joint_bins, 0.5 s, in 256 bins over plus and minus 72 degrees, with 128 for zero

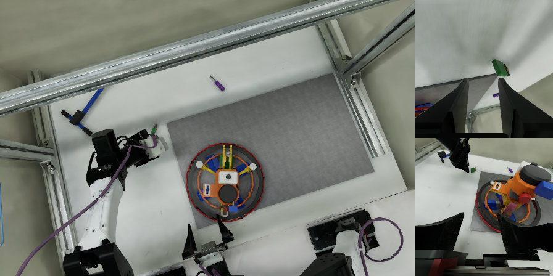R joints 92 124 80 -34 81 71, 148 106 83, 99 7 -14, 8 -99 11, 85. L joints -3 112 70 -20 40 71, 436 206 50, 35 -66 -67, 94 22 28, 41. Camera 233 70 956, 18 -5 -98, -28 -96 0

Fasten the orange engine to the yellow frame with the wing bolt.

128 128 128 128 128 128 254 133 127 98 191 134 85 118
